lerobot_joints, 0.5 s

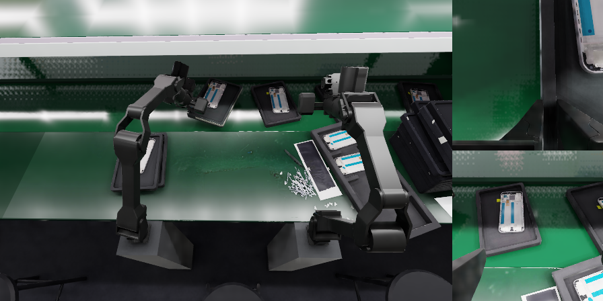R joints 0 71 74 -43 1 0, 359 -304 276, 77 -1 -64, -1 -100 1, 86. L joints -14 129 109 -45 3 7, 519 164 70, 40 -16 -90, -37 -93 0, 8. Camera -154 -19 838, 51 3 -86, 1 -100 -3
{"right_j1.pos": 0.3, "right_j2.pos": 70.7, "right_j3.pos": 73.9, "right_j4.pos": -42.7, "right_j5.pos": 0.8, "right_j6.pos": 0.2, "right_grip.pos": 100, "left_j1.pos": -13.9, "left_j2.pos": 128.8, "left_j3.pos": 109.3, "left_j4.pos": -45.4, "left_j5.pos": 3.4, "left_j6.pos": 6.7, "left_grip.pos": 9}

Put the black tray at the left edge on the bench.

{"right_j1.pos": 0.3, "right_j2.pos": 70.7, "right_j3.pos": 73.9, "right_j4.pos": -42.7, "right_j5.pos": 0.8, "right_j6.pos": 0.2, "right_grip.pos": 100, "left_j1.pos": -19.2, "left_j2.pos": 122.7, "left_j3.pos": 101.0, "left_j4.pos": -43.7, "left_j5.pos": 1.7, "left_j6.pos": 2.0, "left_grip.pos": 0}
